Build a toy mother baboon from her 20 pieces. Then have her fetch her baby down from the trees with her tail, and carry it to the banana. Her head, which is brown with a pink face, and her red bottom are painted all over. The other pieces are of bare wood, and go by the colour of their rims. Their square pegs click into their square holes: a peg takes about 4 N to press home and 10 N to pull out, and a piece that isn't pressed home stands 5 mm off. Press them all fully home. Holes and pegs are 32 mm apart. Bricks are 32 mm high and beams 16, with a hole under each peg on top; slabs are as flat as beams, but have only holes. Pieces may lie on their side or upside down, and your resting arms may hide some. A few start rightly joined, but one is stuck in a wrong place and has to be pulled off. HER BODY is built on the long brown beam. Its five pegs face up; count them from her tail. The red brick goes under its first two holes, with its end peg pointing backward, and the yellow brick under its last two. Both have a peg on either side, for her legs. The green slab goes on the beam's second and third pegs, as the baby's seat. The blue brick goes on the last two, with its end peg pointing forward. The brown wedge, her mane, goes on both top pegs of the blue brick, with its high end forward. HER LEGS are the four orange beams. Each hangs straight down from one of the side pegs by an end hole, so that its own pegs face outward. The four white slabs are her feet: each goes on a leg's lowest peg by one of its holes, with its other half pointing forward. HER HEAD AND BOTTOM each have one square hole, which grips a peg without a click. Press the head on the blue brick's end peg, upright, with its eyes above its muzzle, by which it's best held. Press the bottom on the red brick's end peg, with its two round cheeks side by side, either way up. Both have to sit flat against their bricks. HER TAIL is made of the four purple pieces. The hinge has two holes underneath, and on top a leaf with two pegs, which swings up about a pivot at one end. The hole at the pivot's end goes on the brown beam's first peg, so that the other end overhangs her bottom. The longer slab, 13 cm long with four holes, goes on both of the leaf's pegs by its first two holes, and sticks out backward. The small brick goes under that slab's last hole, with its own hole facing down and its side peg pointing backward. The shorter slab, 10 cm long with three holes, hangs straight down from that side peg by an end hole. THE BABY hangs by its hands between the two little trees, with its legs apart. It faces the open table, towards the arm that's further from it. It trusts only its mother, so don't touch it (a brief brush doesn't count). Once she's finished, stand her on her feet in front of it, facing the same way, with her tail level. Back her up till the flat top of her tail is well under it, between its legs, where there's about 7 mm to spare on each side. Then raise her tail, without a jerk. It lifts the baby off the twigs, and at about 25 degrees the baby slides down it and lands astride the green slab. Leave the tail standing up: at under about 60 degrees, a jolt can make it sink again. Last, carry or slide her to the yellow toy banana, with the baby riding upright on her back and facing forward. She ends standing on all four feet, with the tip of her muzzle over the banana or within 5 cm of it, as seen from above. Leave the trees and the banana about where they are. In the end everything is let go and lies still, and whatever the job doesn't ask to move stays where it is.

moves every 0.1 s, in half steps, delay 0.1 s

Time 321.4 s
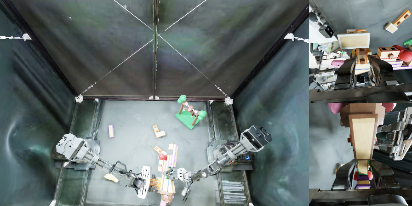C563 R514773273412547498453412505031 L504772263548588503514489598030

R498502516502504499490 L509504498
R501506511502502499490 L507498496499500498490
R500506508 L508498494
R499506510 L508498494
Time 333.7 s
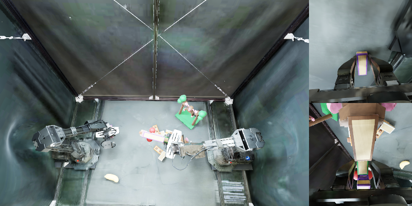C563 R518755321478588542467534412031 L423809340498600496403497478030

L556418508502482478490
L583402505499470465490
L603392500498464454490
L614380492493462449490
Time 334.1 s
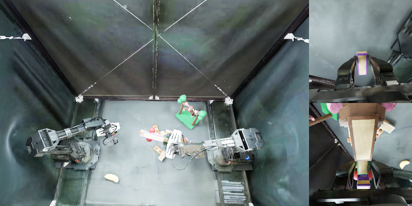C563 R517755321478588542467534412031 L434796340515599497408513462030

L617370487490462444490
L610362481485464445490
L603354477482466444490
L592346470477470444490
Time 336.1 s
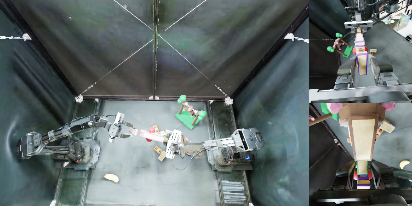C563 R517755321478588542467534412031 L476729321587547487467537413030

L509490498
L504492501
L502496501
hold
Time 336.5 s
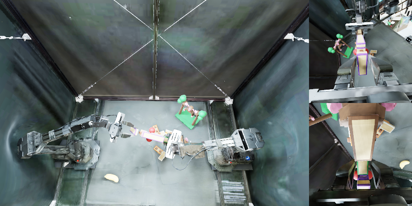C563 R517755321478588542467534412031 L477728321588546487467537413030

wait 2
L504500499
L507496498500502500490
L507500498
L504502499
L504502499
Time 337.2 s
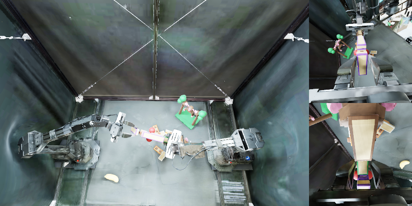C563 R517755321478588542467534412031 L478728321588546486467536413030

L504502499
L504502499
L504502499
L502502499
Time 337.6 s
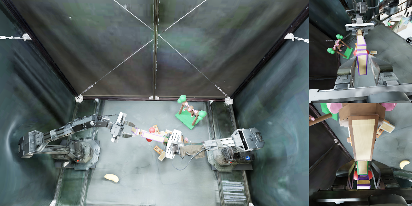C563 R517755321478588542467534412031 L479728321588546486467536413030

L503502497
L504502499
L504504499
L504504501
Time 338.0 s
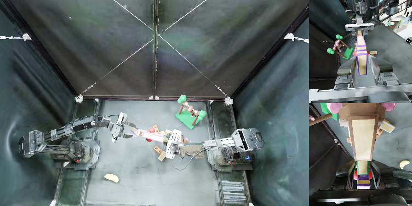C563 R517755321478588542467534412031 L480729320588546486467536413030

L502502499
L502502499
L504504499
L502504501
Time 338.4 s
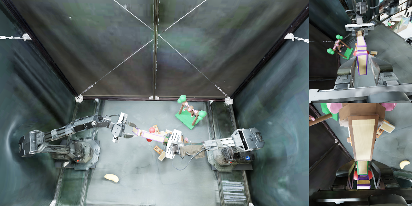C563 R518755321478588542467534412031 L480729320588546486467536413030

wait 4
R498500501 L501504498
R498500501 L499506498501502502490
R498498501499500502490 L499508498
L499508498
R497498503 L499510498499502504490
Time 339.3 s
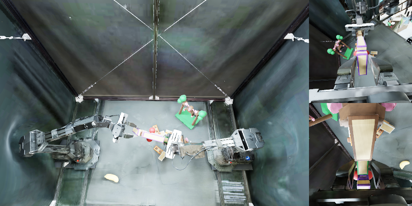C563 R518756321478588542467534412031 L481729320588546486467537413030

R497496503 L499510498
R498498501 L499510498
R497498503 L500508500
R497498503 L500508500
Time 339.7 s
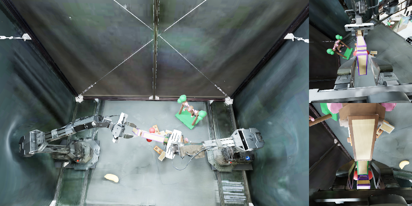C563 R517756321478588541468533412031 L480729320587546485466537413030

R497498503 L500508500
R498498501 L500508500
R498496501 L500508500
L500508500
R499496504 L500508500
R498496501 L500508500
R498496501 L500510500
R498494501501500502490 L498512499
R497494503 L499512498498500506490
R498496501 L499512498
R498496501 L499512498
R502496501499502502490 L498508499
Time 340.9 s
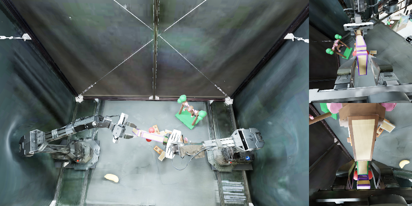C563 R517755321477588542468534412031 L480730320587548485465537414030

R503498503 L498508499
L498508499
L498506499
L498506499
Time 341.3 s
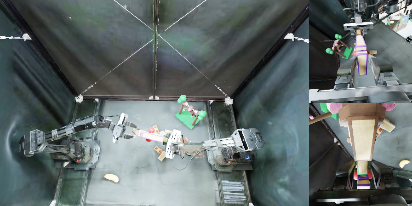C563 R517755321477588542468534412031 L480730320587548485465536413030

L498506499
L498504499
L498504499
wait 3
R500498494500496500490 L501500504501500498490
R497500487501492498490 L502498509501498496490
R496502484501490498490 L502496509
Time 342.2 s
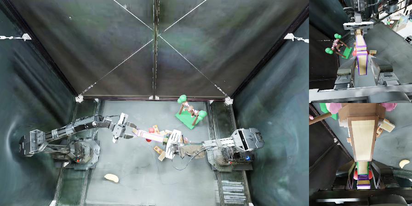C563 R517755321477588542467533412031 L480730320587548485466535413030

R493498488500492500490 L503498505
R491496487501490502490 L503502505501498496490
R491496487501490502490 L505502503502500494490
R491496487501492502490 L505504503502500494490
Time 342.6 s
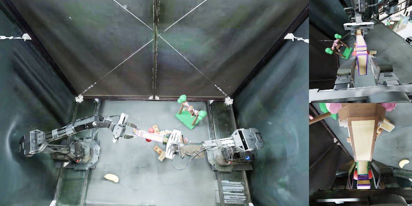C563 R516755321476588541467533411031 L481731320587546485466536413030

R493494488501492502490 L506504502
R493496488502492501490 L508504502
R493496488502492501490 L505504503
R493496488502490501490 L505504503
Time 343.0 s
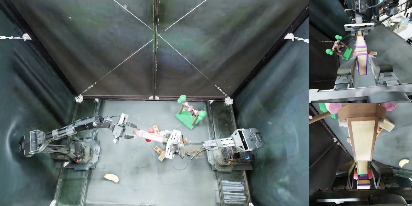C563 R516755321476588541467533411031 L481731320588545485467536413030

R491496487502490501490 L505502505
R491496487502490501490 L505502505
R497500489501492498490 L502500507
R501502488501492496490 L502498509502498499490
R501502490501492496490 L502496509
R499502489501492496490 L502498509
R499502489501492496490 L500496508
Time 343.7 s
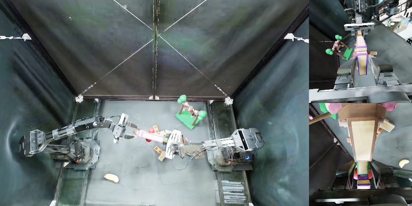C563 R517755321477588542468533411031 L481731320588545485467536413030

R499502489501492498490 L500496508
R499502489501492498490 L500496508
R499502489501492498490 L500496506
R499502489501494498490 L500496506
R499502489501494498490 L500496506
R498502491 L501496504
R498502491 L500496506
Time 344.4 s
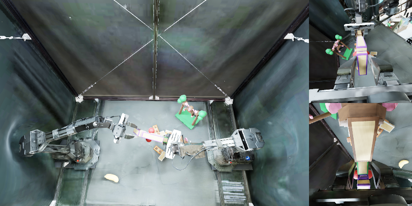C563 R517755321477588541469534411031 L481731320588545485467536413030

R501504496501498498490 L499496502
R504506499501502498490 L500494500
R507506504501504498490 L500496500
R507508504499504496490 L498494499
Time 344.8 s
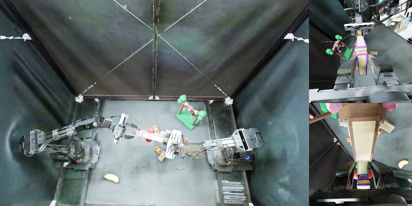C563 R517755321477588542469534411031 L482731320588545486467537413030

R508508502499504496490 L498494499
R508508502 L498494499
R508508502 L498494499
R506506502 L498494501
R506508502 L498494499
R508508502 L498494499
R506506502 L498492501
R506506502 L498492501
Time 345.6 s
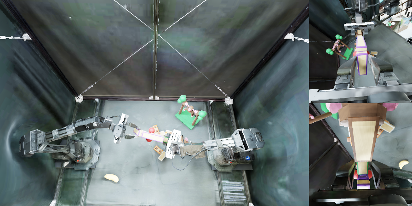C563 R517755321477588542469534411031 L482731320588545486467537413030

R506506502 L498492501
R506506502 L498492499501502498522
R506506502 L498492501501500498522
R504506501 L498492499501500498518
R499504504 L501494498
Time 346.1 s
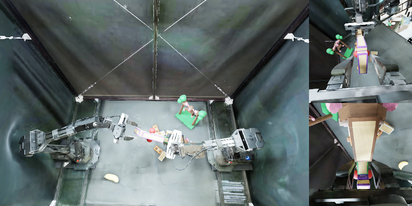C563 R518755321479589541469534411031 L481731320588545486467537413051

R499504504 L502496499
R499504504 L502496499
R499502504
R499502504
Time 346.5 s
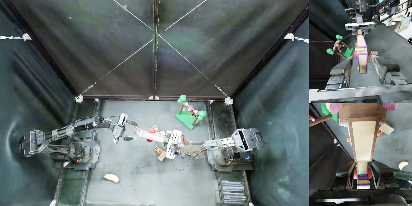C563 R518756321479589541469534411031 L481730320588545486468537413051

R499502504
L496498499
L494496500
L479488503
L467480506
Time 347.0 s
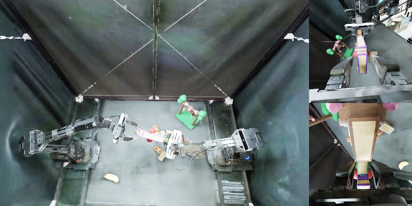C563 R518756321479589541469534411031 L480730320588545485467537413051

R505496495 L458480512495496503500
R513488489500498500490 L454484511488494505500
R529474477502494501490 L465500516475486516500
R543456464501488504490 L477516519464478526500
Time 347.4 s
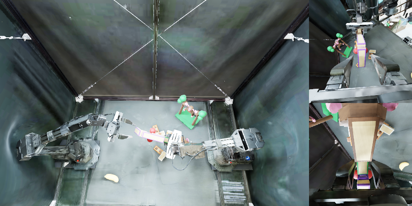C563 R520756320480589542469535412031 L473727322587547485469529410051

R558442451498484506490 L496540524454468535500
R571436448499482504490 L511560530447460544500
R579438450499480504490 L516572535446452548500
R584442454499480502490 L516574535448448549500
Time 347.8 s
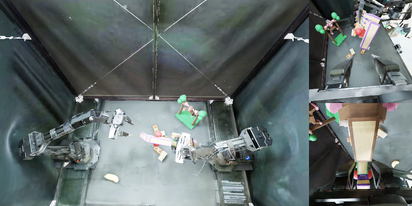C563 R532745311473588539477534409031 L473737327575566488495487401051

R566448459499482502490 L513572537455444546500
R551456464500482500490 L512570534459442547500
R519464468500486500490 L509568535464438544500
R495466470500488500490 L507568537468434543500
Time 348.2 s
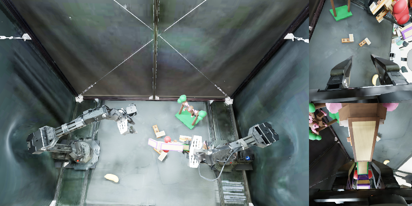C563 R540739306471588537485534407031 L475747332559580493535467412051

R479472476500492500490 L514564541474430543500
R473482478502494499490 L520566542477430542500
R479490484 L541572542484428539500
R488490489 L557578542490426539500
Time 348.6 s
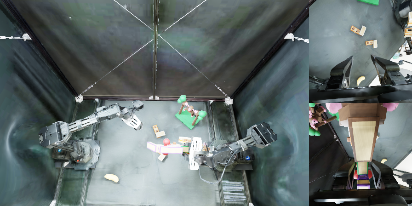C563 R537736303471588537487535407031 L481761341535593503582470451051

R494492492 L575592536496424538500
R496494493 L586602535503424536500
R496494493 L588614529510424532500
R496494493 L585618524518424527500
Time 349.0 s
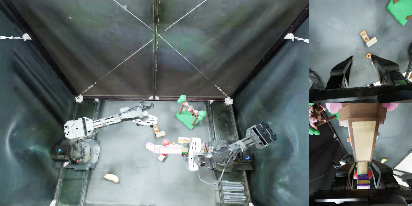C563 R537736303470588537487535407031 L495777346513598513599488494051

R497494495 L566614517520436520500
R499496498 L552610514521446516500
L531584514518464511500
L515562512515478506500
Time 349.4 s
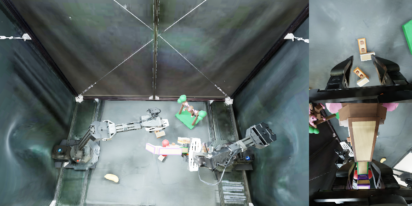C563 R536735303470588537488535407031 L505799349495597524596498529051

L505530512510490503500
L500512508506496500500
L498498506
L497492503
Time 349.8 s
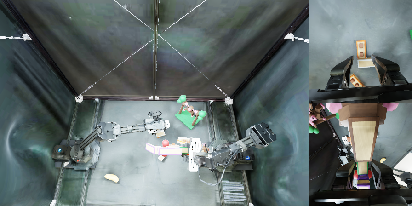C563 R536735303470588537488535407031 L506804350494596526594497533051

L495492503
L495492503
L495492503
L495492505
L493494502
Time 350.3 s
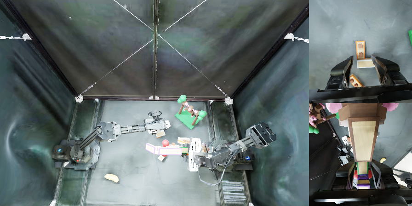C563 R536735303470588537488535407031 L506804350494596527594497533051

L496494501
L498492501
L498492499
L498492499
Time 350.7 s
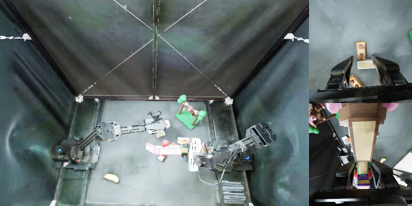C563 R536735303470588537488535407031 L505805351493596528594498533051

L500490500
L502490501
L502494501
hold
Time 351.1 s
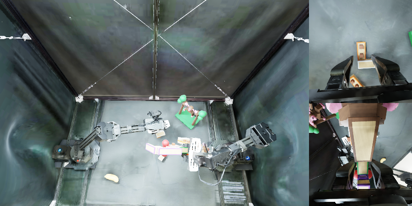C563 R536735303470588537488535407031 L505804351493596528594497533051

hold
L501518502
L499538504
L497548503
L495554505
